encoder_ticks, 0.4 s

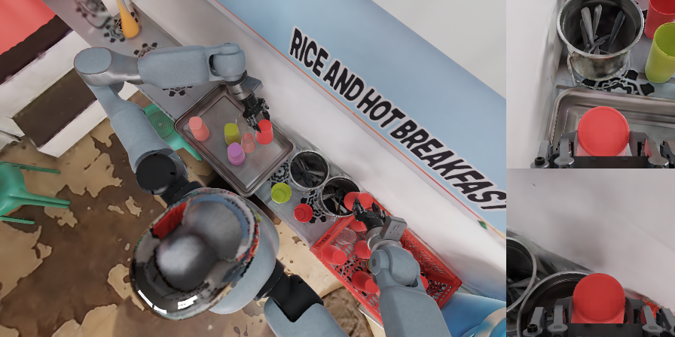R joints 112 39 -167 138 111 -12 4, 386 -244 268, 55 31 -78, 48 -88 0, 52. L joints 151 9 -112 -118 -39 37 63, 360 192 240, 5 -50 -87, -99 -10 0, 51. Camera 67 -34 1142, 16 16 -98, 69 -73 -1
3320,2494,153,3613,3315,1909,2091,52,3772,2147,770,710,1602,2473,2766,51

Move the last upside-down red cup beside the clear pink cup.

3326,2503,168,3638,3464,1914,2225,49,3821,2180,799,710,1593,2463,2678,49
